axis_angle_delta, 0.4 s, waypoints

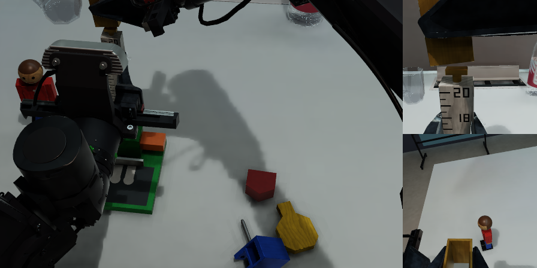R 447 110 251, 1 93 -37, 99 -7 -16, 19. L 430 107 180, 100 -4 8, -4 -100 0, 22. Camera -31 -29 623, 63 5 -77, 7 -100 0

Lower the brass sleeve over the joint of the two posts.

right position: -0.2 0.0 0.6; rotation: 0.79 -0.32 0.53 1.4; gripper: 0.0
left position: 0.0 -0.1 0.0; rotation: -0.82 -0.48 -0.32 0.4; gripper: 1.7
